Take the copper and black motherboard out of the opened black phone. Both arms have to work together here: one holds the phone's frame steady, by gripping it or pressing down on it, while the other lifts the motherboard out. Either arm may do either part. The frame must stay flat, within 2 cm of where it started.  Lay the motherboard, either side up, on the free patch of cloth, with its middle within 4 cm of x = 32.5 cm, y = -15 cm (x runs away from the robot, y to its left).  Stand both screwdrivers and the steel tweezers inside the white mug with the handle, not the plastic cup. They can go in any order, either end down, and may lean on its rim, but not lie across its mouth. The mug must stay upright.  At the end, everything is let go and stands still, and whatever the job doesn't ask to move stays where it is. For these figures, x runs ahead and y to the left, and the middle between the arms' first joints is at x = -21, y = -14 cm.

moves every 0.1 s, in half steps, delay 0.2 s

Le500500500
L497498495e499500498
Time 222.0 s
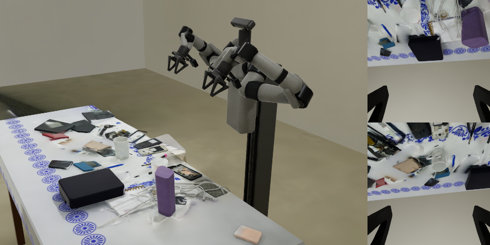C520 R484620757452584474541496409089e545616829 L524616647443581487531507405089e618617635

L494498490503498501500e496502498
L489500486e492502495
L486496480502498503500e492502495
L482496478503498505500e491504493
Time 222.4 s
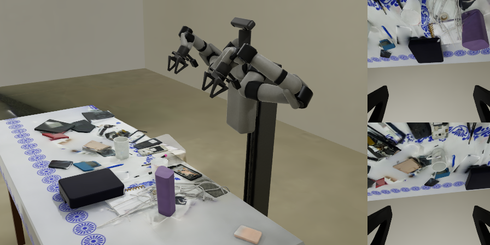C520 R484620757452584474541496409089e545616829 L523618646445583489531508405089e617617634

L480498475506496506500e489504493
L478496471506496506500e486504492
L475498471508496505500e484502489
L471498468508498505500e480502486
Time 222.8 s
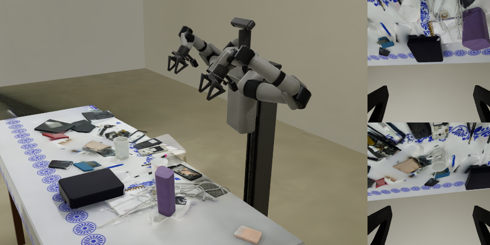C520 R484620757452584474541496409089e545616829 L520619642444582491532512406089e615618633

L470500469508498505500e477502486
L467500469508498505500e477500486
L465500470508498505500e475500485
L465502472507500503500e472500484
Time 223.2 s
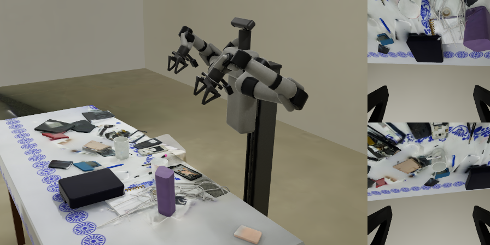C520 R484620757452584474541496409089e545616829 L514622636443582495533517407089e611618630

L462502476507502503500e470498485
L460502480508502505500e470496485
L459506483507504503500e468496486
L459510490508506502500e466494486
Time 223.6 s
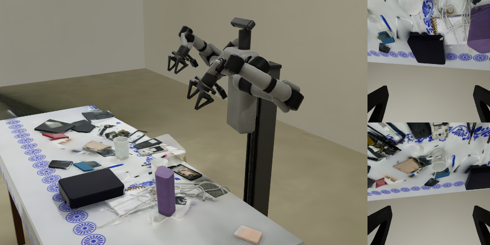C520 R484620757452584474541496409089e545616829 L506625632443582501532523408089e605618627

L457508495507506500500e466492486
L457508502505508501500e464490487
L459510509504510500500e462488488
L459512513504512500500e462486488
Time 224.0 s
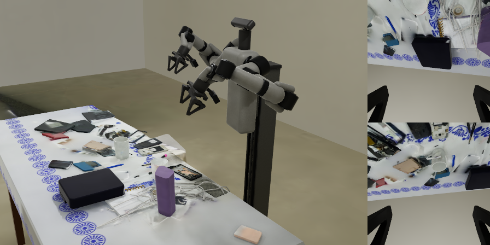C520 R484620757452584474541496409089e545616829 L499631632446584508528527408089e599616625

L460512519503512498500e462482490
L464512526502514496500e462480490
L467512531500516496500e461478493
L470514535498518497500e462476495
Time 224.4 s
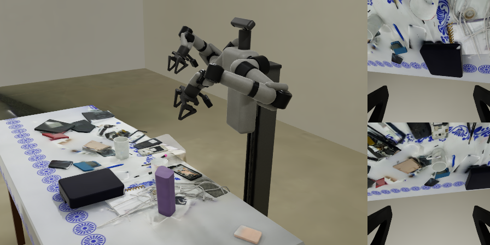C520 R484620757452584474541496409089e545616829 L492637637451586516520529407089e591614623

L475516541497518495500e463474497
L483518541496518493500e464474498
L486518543496520493500e465472500
L493520542493522492500e466468502
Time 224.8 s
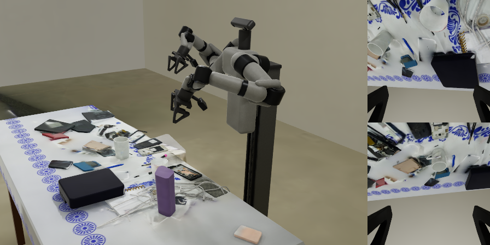C520 R484620757452584474541496409089e545616829 L488644647460589522508527404089e584608622

L499520540492522491500e469466502
L503520540490520492500e470466504
L507520535489520490500e473466505
L512522532489520490500e475466506
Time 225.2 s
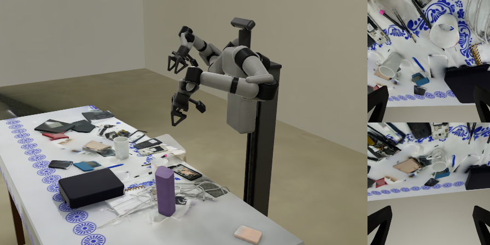C520 R484620757452584474541496409089e545616829 L490651654470593523497523403089e579603622

L515520526488520491500e478466506
L521522520486520492500e481466507
L525522515485520490500e482468509
L528522511487518489500e485470509
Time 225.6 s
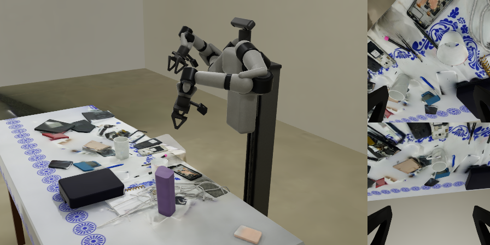C520 R484620757452584474541496409089e545616829 L495658661481596519484516403089e575597623

L526518508487516489500e485470509
L526516501486514492500e487472510
L524514497486514492500e491472508
L523514496489514493500e492476510
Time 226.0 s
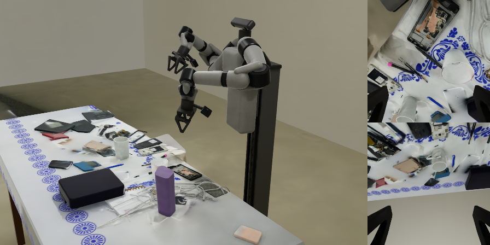C520 R484620757452584474541496409089e545616829 L502663663492599512473509404089e572592625

L520510495489512493500e492478507
L518508491490508495500e495480508
L515506491491508496500e497484507
L511504491492506498500e498486504
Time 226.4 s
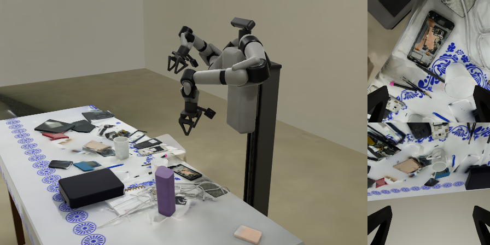C520 R484620757452584474541496409089e545616829 L508667663499600505465504406089e571588626

L508502493495504499500e498490504
Le497494502
L496498498e497496502
L496498500
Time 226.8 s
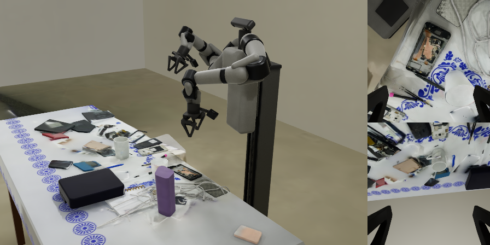C520 R484620757452584474541496409089e545616829 L511668661501600501463502407089e571586627

L496498500
L495496499
L495498499
L495498499
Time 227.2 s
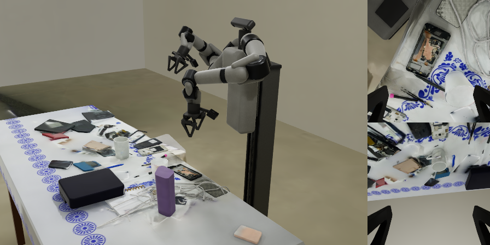C520 R484620757452584474541496409089e545616829 L511668661501600501462501407089e571586627

L495498499
L495498499
L495498499
L496498498
L497498499
hold
R498500501e500500500
R495500503497502499500e500502500
R489502504496504498500e497504499
R479502508493506497500e496504500
R474500511491508496500e496506500
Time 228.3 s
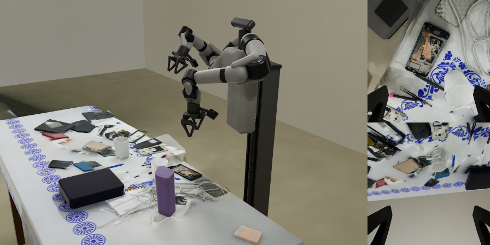C520 R484621757453584474541495409089e545616829 L511668661501600501462501407089e571586627

R467498515488510496500e495510499
R462500518485510495500e493512500
R457500519484512496500e492512498
R456504520482514494500e492514498
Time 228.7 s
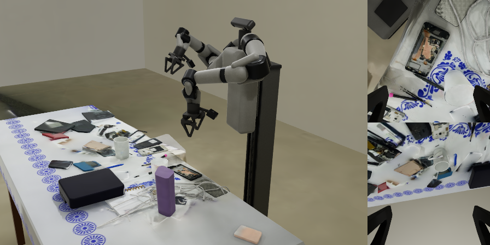C520 R478622760454584471536488407089e543618829 L511668661501600501462501407089e571586627

R453506519481514492500e488514496
R450508518480514491500e484516496
R448510518479512492500e482518494
R447514513479512492500e481520492
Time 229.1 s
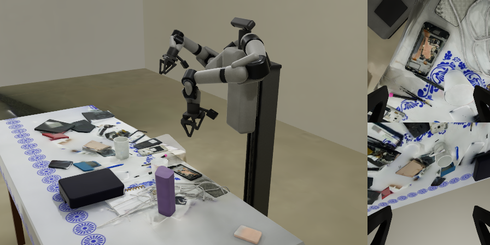C520 R469625763457584466526475407089e541621829 L511668661501600501462501407089e571586627

R447518509478512490500e479520492
R450522502477510488500e477522488
R449526496477510488500e474522488
R451530488477508488500e472522484
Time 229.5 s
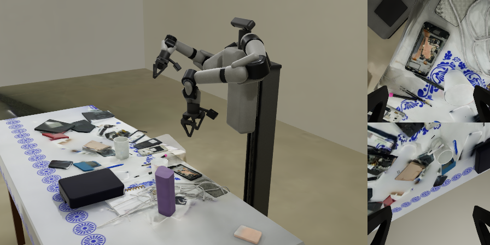C520 R459630765462582457517460410089e537624827 L510668661501600501462501407089e571586627

R454532478478504487500e468520482
R459534466478502487500e466520478
R462534455478500487500e465518477
R469536444480498486500e463518473
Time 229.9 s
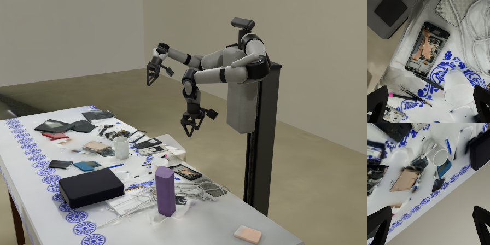C520 R450640760470578446508445417089e530629823 L510668661501600501462501407089e571586627

R475538436483496487500e462514472
R484538423485492486500e460512468
R492536416486488488500e459508466
R498534408488486488500e458506465
